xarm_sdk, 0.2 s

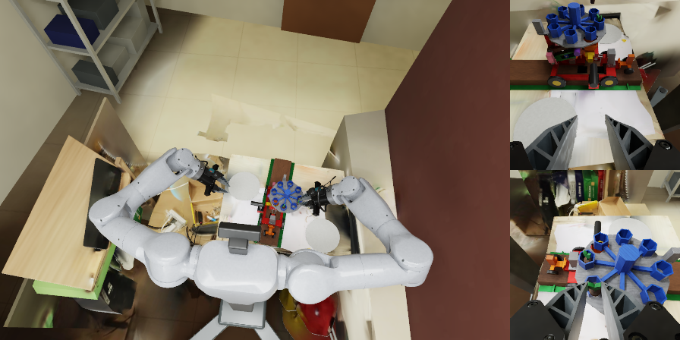R 337 -206 210, 6 69 -73, 100 -6 2, 12. L 369 109 191, -6 -71 -70, -100 9 0, 28. Camera -155 -47 1355, 48 3 -88, 10 -99 2
right.set_servo_cartesian([336.8, -206.3, 209.9, 178.8, -43.4, 87.2])
right.set_gripper_position(125)
left.set_servo_cartesian([369.0, 108.8, 190.9, -179.8, -45.2, -95.0])
left.set_gripper_position(289)

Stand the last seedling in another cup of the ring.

right.set_servo_cartesian([336.8, -203.4, 206.9, 178.8, -43.5, 87.1])
right.set_gripper_position(80)
left.set_servo_cartesian([368.8, 108.8, 190.7, -179.7, -45.1, -95.1])
left.set_gripper_position(292)
